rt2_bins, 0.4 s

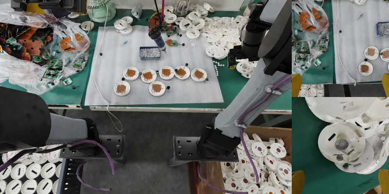R 319 -390 267, -4 -36 -93, -14 -92 37, 83. L 279 228 523, 48 -2 -88, -2 -100 1, 93. Camera -85 9 768, 45 1 -89, 2 -100 0

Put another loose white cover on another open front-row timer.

0 130 128 122 127 128 131 27 128 128 128 128 128 128 0
